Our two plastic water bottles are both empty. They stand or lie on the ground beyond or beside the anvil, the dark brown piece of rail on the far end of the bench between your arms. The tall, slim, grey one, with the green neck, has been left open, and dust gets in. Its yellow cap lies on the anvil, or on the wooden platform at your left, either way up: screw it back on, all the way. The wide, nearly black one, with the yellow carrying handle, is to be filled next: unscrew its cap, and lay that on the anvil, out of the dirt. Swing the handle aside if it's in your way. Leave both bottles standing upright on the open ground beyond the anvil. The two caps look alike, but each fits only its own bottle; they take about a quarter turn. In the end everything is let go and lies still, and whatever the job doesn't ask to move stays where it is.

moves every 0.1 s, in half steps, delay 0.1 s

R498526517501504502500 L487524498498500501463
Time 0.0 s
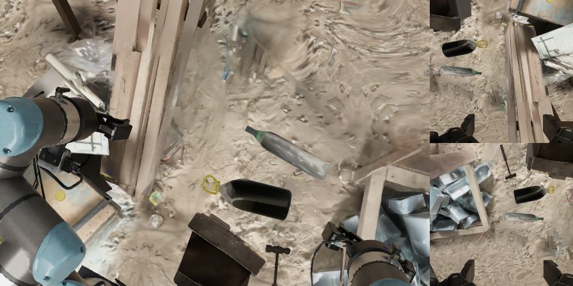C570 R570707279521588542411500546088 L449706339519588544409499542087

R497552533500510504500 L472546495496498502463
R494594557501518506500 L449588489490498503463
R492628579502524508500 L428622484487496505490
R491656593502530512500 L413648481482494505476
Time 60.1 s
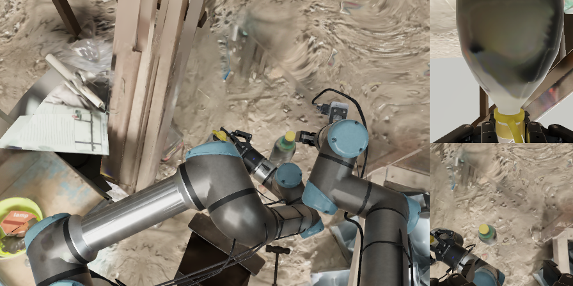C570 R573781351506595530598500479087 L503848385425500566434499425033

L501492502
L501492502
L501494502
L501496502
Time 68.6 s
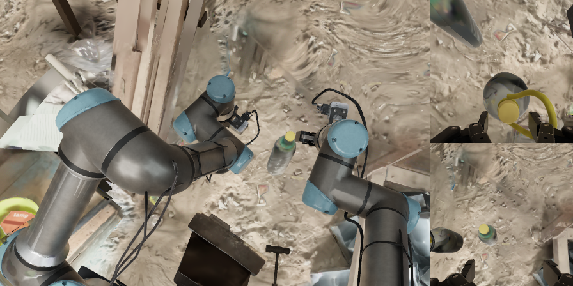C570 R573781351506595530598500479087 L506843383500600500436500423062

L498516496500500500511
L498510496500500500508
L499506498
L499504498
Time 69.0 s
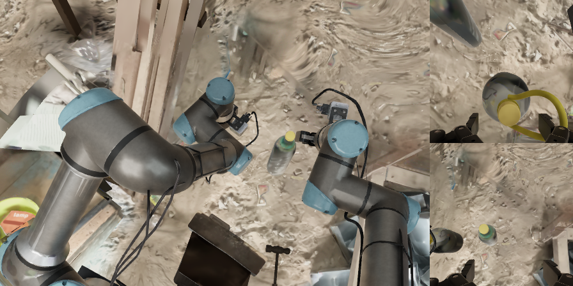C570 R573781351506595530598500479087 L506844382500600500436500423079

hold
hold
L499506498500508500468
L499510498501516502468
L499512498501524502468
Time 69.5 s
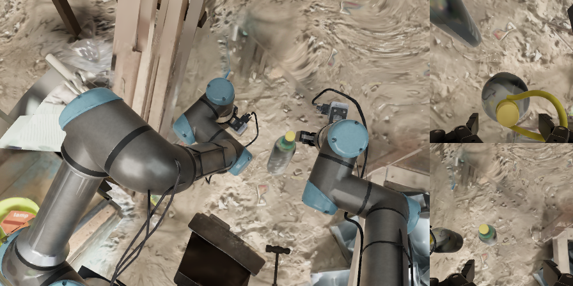C570 R573781351506595530598500479087 L506845382500600500436500423079

L500512500501530502490
L500512500500534500481
L500512500500534500495
L500512500500536500500
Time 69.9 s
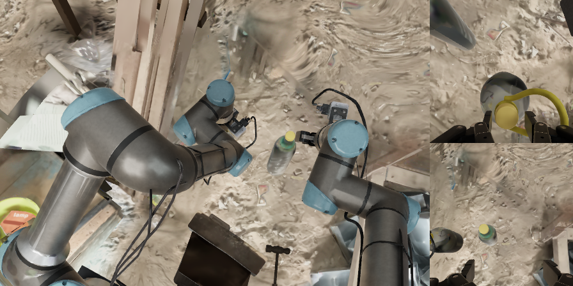C570 R573781351506595530598500479087 L506847382500600500427500432046

L501512502500536500500
L501512502500536500500
L501512502500536500500
L501512502500534500500
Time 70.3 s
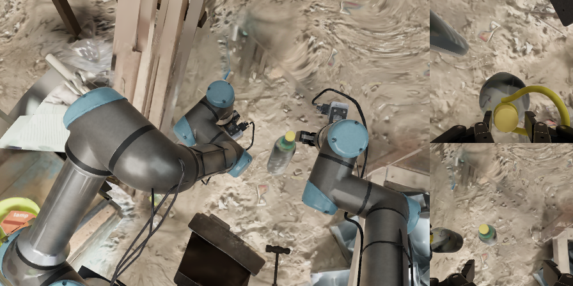C570 R573781351506595530598500479087 L506848382500600500419500442046

L501512502500534500500
L501510502500526500500
L501506502500518500500
L501502502500510500460
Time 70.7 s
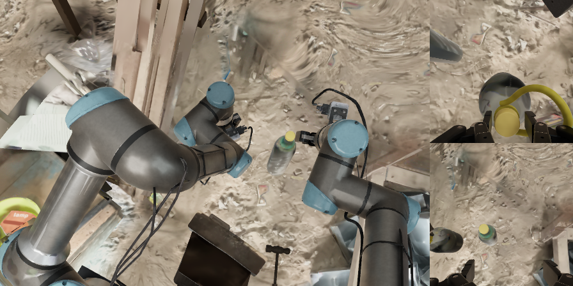C570 R573781351506595530598500479087 L506850382500600500411500455046

L501500502500504500460
L502500504500502500460
hold
L501500502500500500467
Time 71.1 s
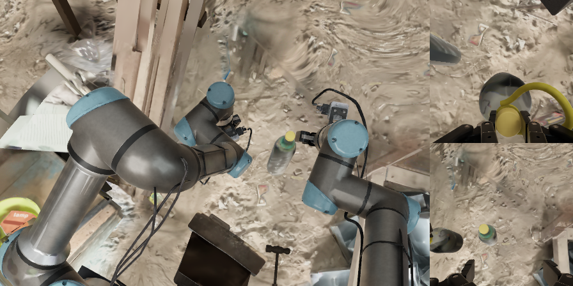C570 R573781351506595530598500479087 L506850382500600500409500458033

L501500502500500500468
L500500500500500500468
L500500500500500500468
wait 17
L500510500
L500512500
L500512500500482500490
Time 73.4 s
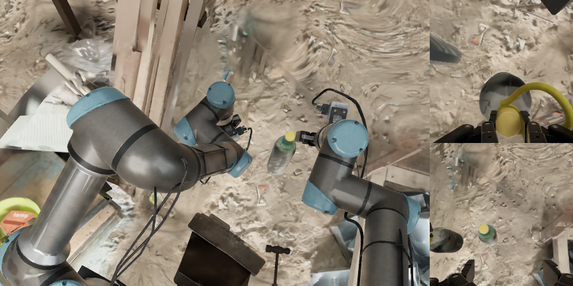C570 R573781351506595530598500479087 L506850382500600500409500458033

L499512498500464500490
L497510499500434500490
L496510497498412501490
L494510497498388501490
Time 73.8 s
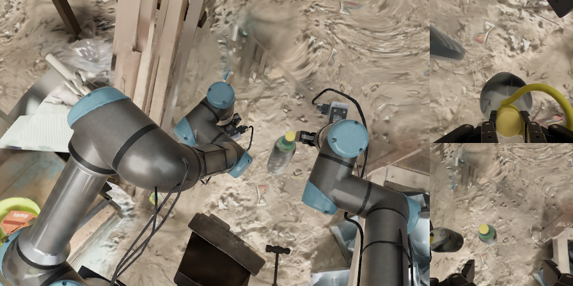C570 R573781351506595530598500479087 L507850383501600500412501452033

L494510497498358501490
L494510497498350501490
L494510497498344501490
L494510497498338501490
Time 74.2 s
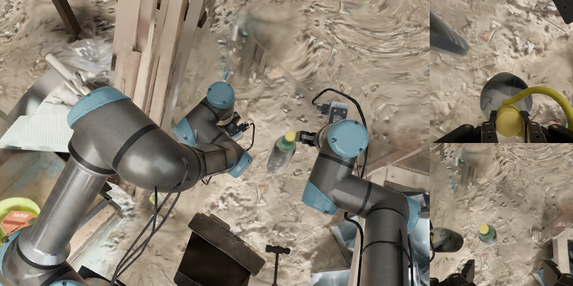C570 R573781351506595530598500479087 L507850382501600500418501443033

L494510497498346501490
L494510497498376501490
L494510497499416503490
L494510497499452503490
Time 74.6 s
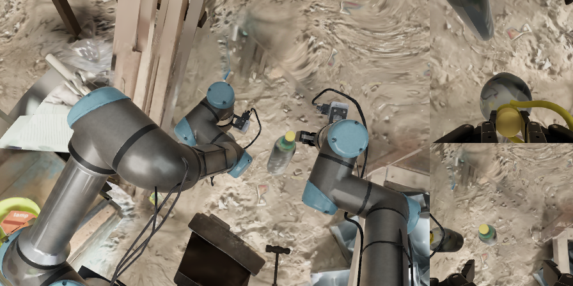C570 R573781351506595530598500479087 L507850383501600501460501408033

L493510495499476503490
L493510495499490503490
L493510495
L493508495
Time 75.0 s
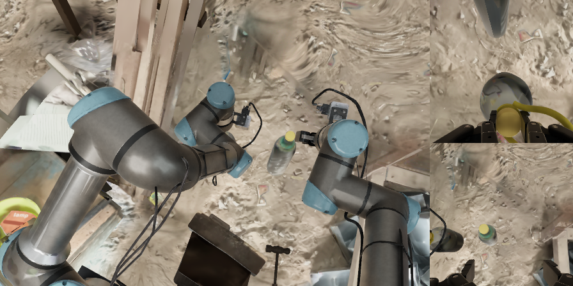C570 R573781351506595530598500479087 L507850383501600501474501404033

L493508495
L493508495
L493508495
L493508495498498501514
L493508495498498501514
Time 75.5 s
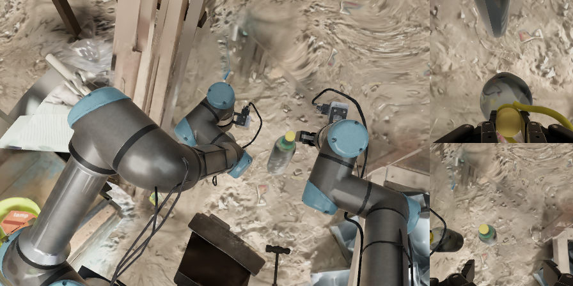C570 R573781351506595530598500479087 L507850383501600501474501403033

L493508495498498501514
L493508495498500501514
L494506497499500503510
hold
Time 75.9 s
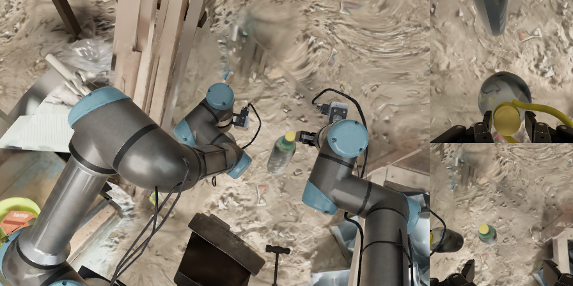C570 R573781351506595530598500479087 L506851382500600500475500403047

hold
hold
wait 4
L503498501499530498500
L502496499499560498500
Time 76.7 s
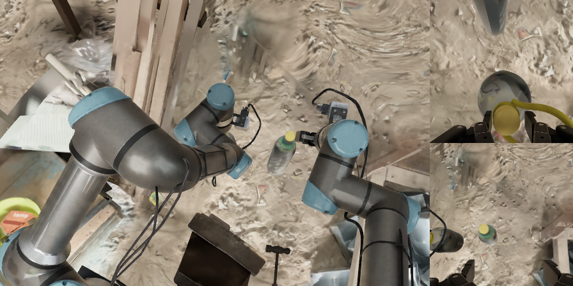C570 R573781351506595530598500479087 L506851382499600500474500403046

L500496500499604498500
L500496500500636500500
L498496501500640500500
L498496501500634500500
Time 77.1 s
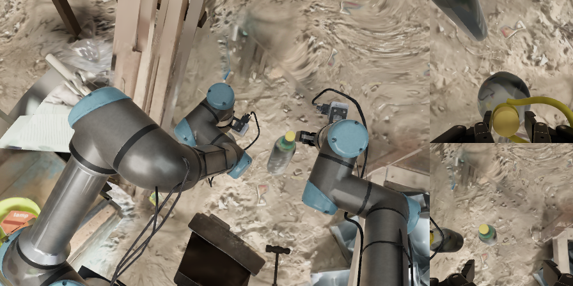C570 R573781351506595530598500479087 L506851382500600500442500419046

L498496501500598500500
L501496502500564500500
L501496502500536500460
L501496502500518500460
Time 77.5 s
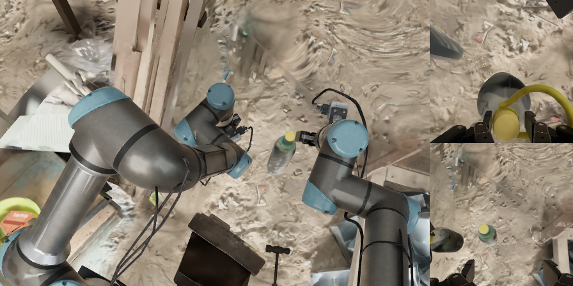C570 R573781351506595530598500479087 L506851382500600500412500453046

L501496502500508500460
L501496502
L501496502500500500467
L501496502500500500468
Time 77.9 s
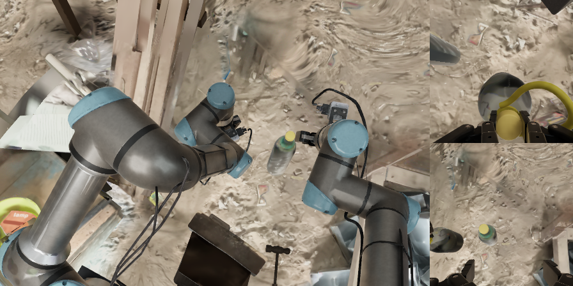C570 R573781351506595530598500479087 L506851382499600500409499458033

L501496502500498500468
hold
hold
hold
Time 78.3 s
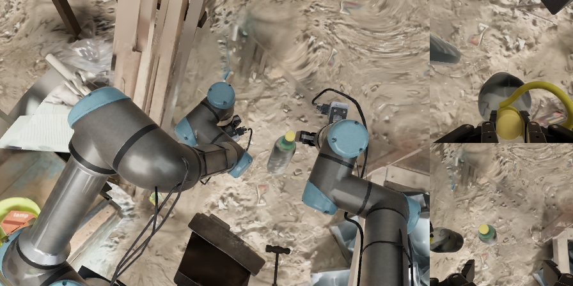C570 R573781351506595530598500479087 L506851382499600500409499458033

hold
hold
hold
hold
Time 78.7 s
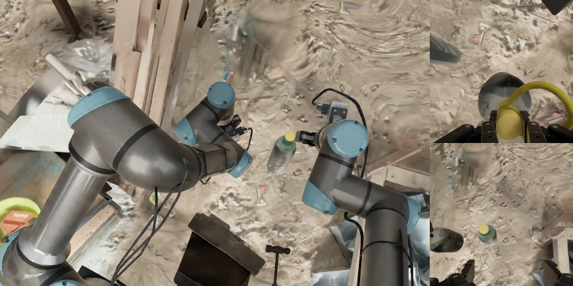C570 R573781351506595530598500479087 L506851382500600500410500457033

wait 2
L499504498
L499504498
L499502498
L499504498
L497504499
L497504499
L497504499
L497504499
L499514498
L499514498
L500512500500484500490
L499510498500468500490
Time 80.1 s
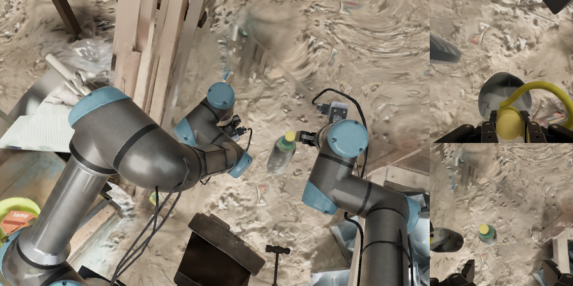C570 R573781351506595530598500479087 L506851382500600500410500457033

L498508496500442500490
L498506496500420500490
L495504496500406500490
L495504496498396501490
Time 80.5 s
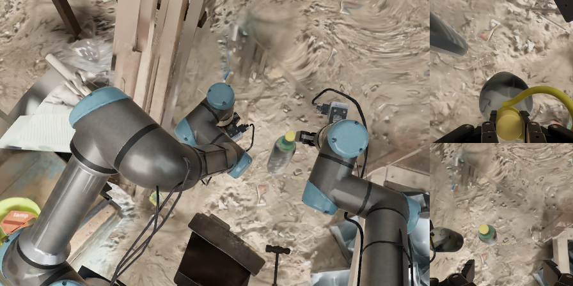C570 R573781351506595530598500479087 L507852383500600501420501440033

L495502496498398501490
L495502496498404501490
L497502495498428501490
L497500495498452501490
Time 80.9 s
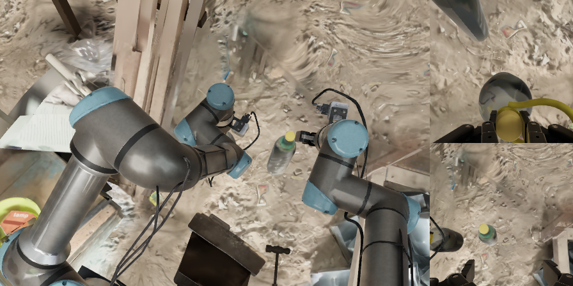C570 R573781351506595530598500479087 L506852383500600501451501413033

L498500496498472501490
L498500496498486501490
L498498496498494501490
hold
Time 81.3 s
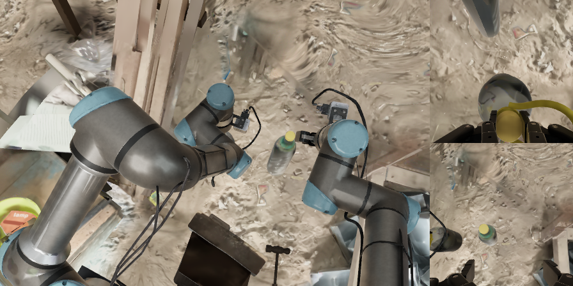C570 R573781351506595530598500479087 L506852382500600500465500406032

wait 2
L501496497
L502496499
L502496499
L502496499
L502490499
L502482499
L502466499
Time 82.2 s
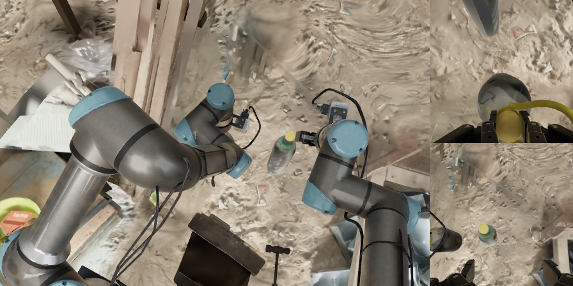C570 R573781351506595530598500479087 L506852382500600500466500406032

L503452501
L503430501
L503412501
L503408501
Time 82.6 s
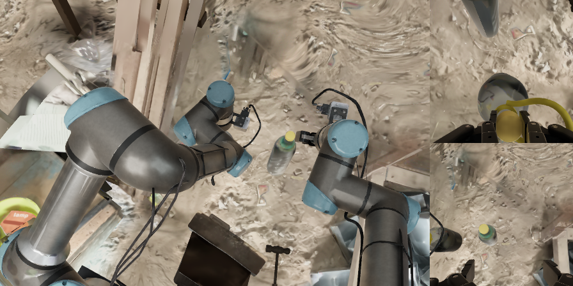C570 R573781351506595530598500479087 L506848382499600499466499406032

L503408501
L503430501
L503450501
L503470501
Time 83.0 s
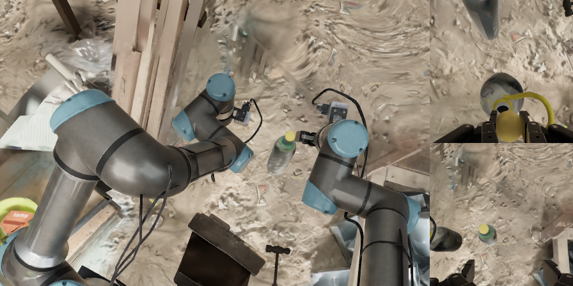C570 R573781351506595530598500479087 L506838382499600499466499406032

L503482501
L503488501
L503490501
L503492501
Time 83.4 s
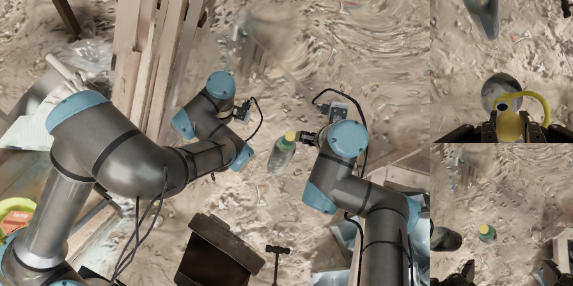C570 R573781351506595530598500479087 L506836382499600500466499406032

L503494501
L501498502
hold
hold
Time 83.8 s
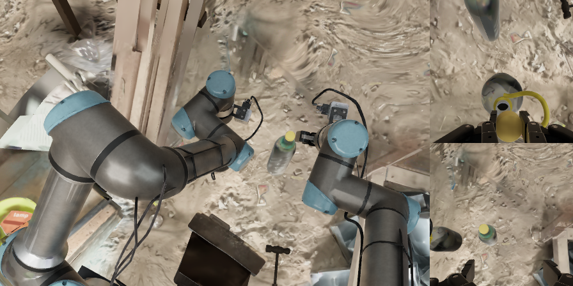C570 R573781351506595530598500479087 L506835382500600500466500406032

hold
L501476497500496500490
L500450496500492500490
L498410467500480500490
L497378440500468500490
L495366401500460500490
L493364368500454500490
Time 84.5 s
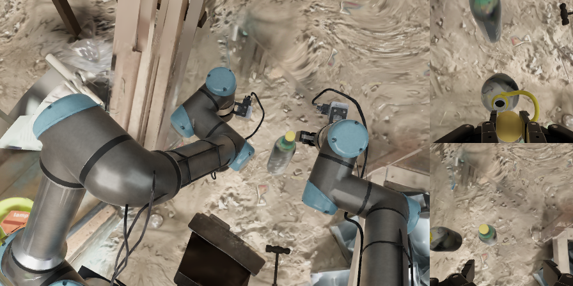C570 R573781351506595530598500479087 L506825379500600500473500404032

L490376342500452500490
L489388322500452500490
L488402312500452500490
L487412303500452500490
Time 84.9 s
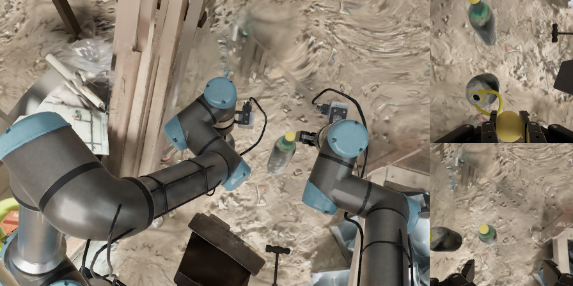C570 R573781351506595530598500479087 L506810362500600500492500400032

L487422298500454500490
L485430295500454500490
L484440293500454500490
L485446290500454500490
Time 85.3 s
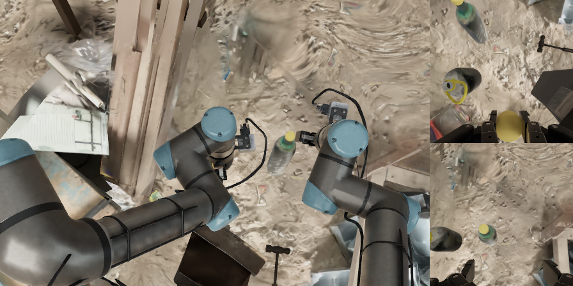C570 R573781351506595530598500479087 L505800341500600500509500400032

L484456288501454502490
L483462287501454502490
L483472287501452502490
L482482285500450500490
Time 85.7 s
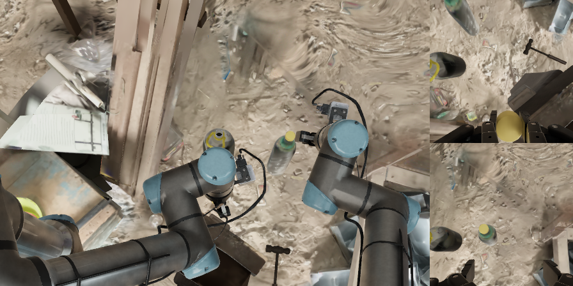C570 R573781351506595530598500479087 L504793312500600500530500405032

L483502287500446500490
L484520288500444500490
L484554318500444500490
L487582348500444500490
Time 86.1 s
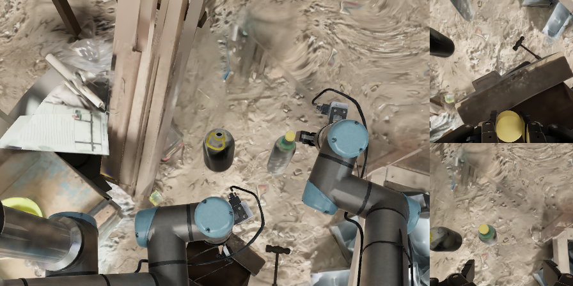C570 R573781351506595530598500479087 L502792287500600500550500414032

L490596396500456500490
L491602437500468500490
L493588465501480502490
L493570483501490502490
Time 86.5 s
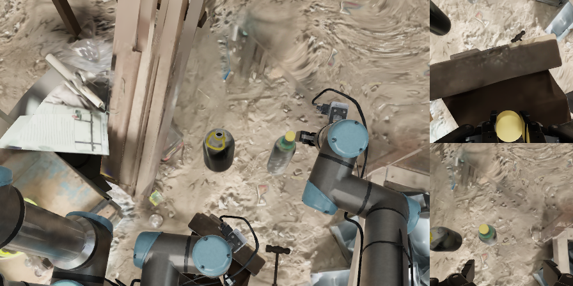C570 R573781351506595530598500479087 L502802272501600500566500425032

L495552491
L496538497
L497528499
L496520502
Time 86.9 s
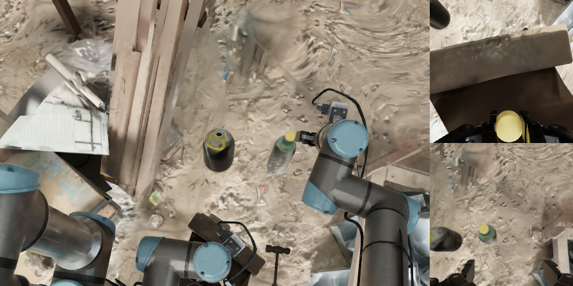C570 R573781351506595530598500479087 L501809270500600500568500427032

L496514502
L496510502
L496506502
L498504501
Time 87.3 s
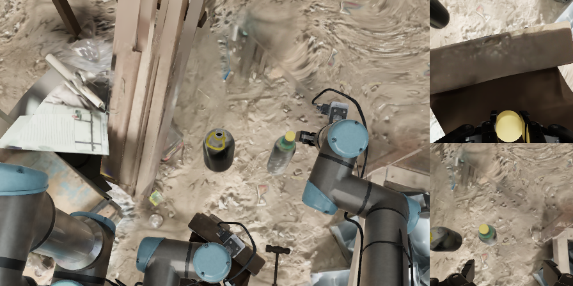C570 R573781351506595530598500479087 L501811270500600500568500427032

L498504501
L498504501
hold
hold
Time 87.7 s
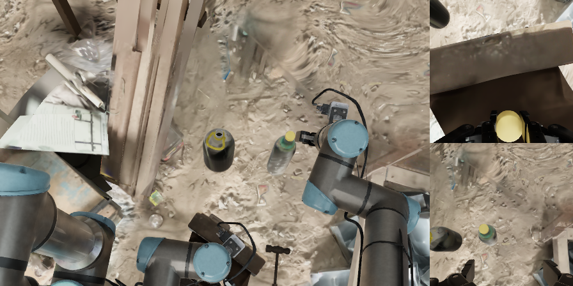C570 R573781351506595530598500479087 L501811271500600501568500427032

hold
hold
hold
L500498500500500500520
L500496500500500500520
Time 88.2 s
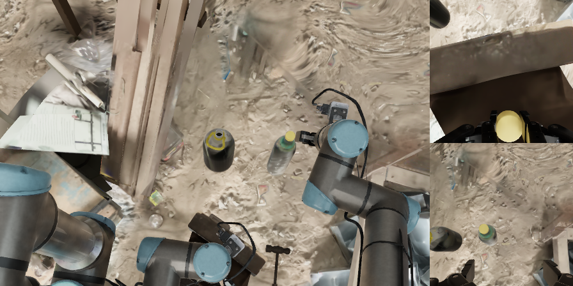C570 R573781351506595530598500479087 L501812271500600501568501427032

L500470500500500500520
L500442500500500500520
L502404499499500498516
L502374499
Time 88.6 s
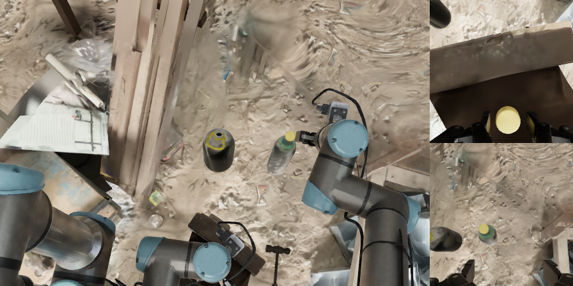C570 R573781351506595530598500479087 L501809271499600501568501427052

L502372499
L501378497
L499410498
L499440498
